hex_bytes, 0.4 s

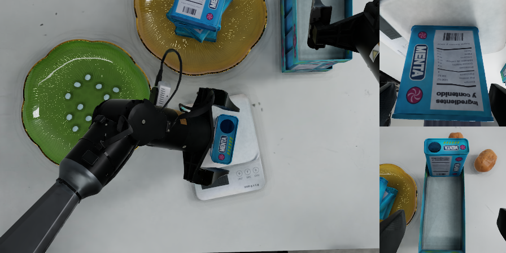R 211 554 164, -2 77 64, 100 -3 6, 99. L 44 696 -20, 63 76 -12, 17 2 98, 98. Camera 805, -2 100 0, 100 2 0

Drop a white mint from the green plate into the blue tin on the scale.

8008008008008008000007CF7EC5A88008017F6000
